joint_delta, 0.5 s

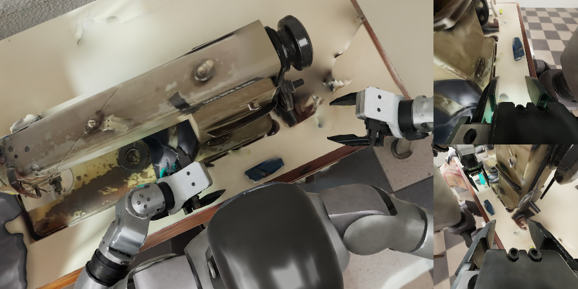R joints 41 -57 -51 -34 42 23 73, 143 -206 115, 37 70 -62, 88 -47 -1, 55. L joints -5 50 -24 -50 -16 43 -48, 136 14 26, 2 -81 -58, -100 -4 1, 44. Camera 30 52 912, 18 -7 -98, -36 -93 0

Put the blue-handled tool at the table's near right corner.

R428483732435393436437495 L533619659559449413372501
